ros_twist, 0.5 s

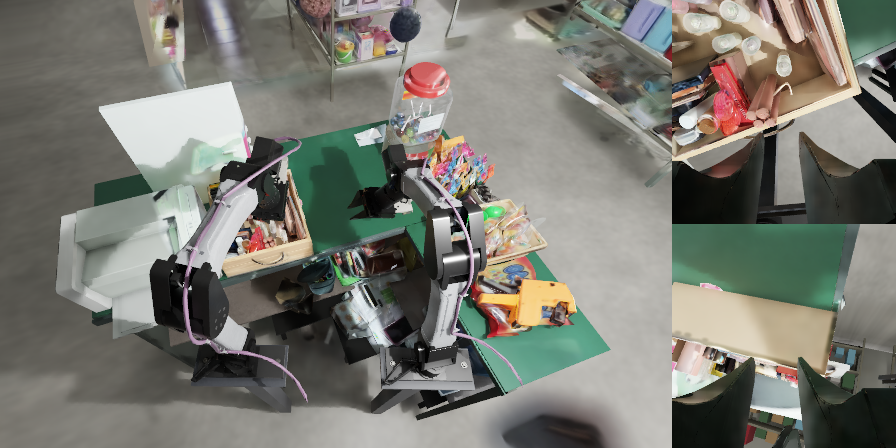R 388 -47 118, 14 45 -88, -95 -20 -25, 32. L 313 162 190, 41 -5 -91, -9 -100 2, 26. Camera -175 13 937, 54 -1 -84, 1 -100 2

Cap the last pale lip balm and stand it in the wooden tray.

right_twist: {linear: {x: 0.000, y: 0.000, z: 0.000}, angular: {x: 0.00, y: 0.00, z: 0.00}}
right_gripper: {position: 0.032}
left_twist: {linear: {x: 0.001, y: -0.001, z: 0.000}, angular: {x: 0.00, y: 0.00, z: 0.00}}
left_gripper: {position: 0.025}
